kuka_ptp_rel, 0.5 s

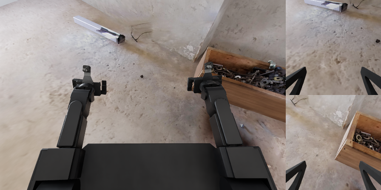R joints -5 8 1 -87 1 -1 35, 606 -263 253, 84 -9 -53, -1 -99 15, 99. L joints 5 -8 1 85 0 0 -35, 598 275 237, 82 10 -57, 2 -99 -14, 99. Torso joints 320. Base. Camera 219 24 765, 50 0 -87, 0 -100 0

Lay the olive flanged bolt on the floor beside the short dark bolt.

SET_base({forward 24.6, left -7.2, turn_left 1.86})
